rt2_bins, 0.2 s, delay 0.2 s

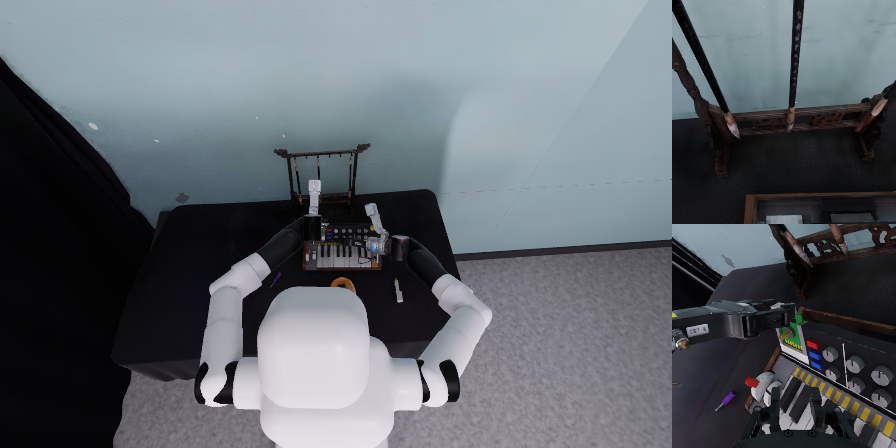R 565 -36 113, 43 79 -43, 48 -61 -63, 29. L 644 54 126, 65 1 -76, -1 -100 -2, 35. Camera -148 -30 1257, 57 1 -82, -1 -100 -1

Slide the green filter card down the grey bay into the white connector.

0 128 128 128 128 128 128 148 127 128 126 128 128 128 255
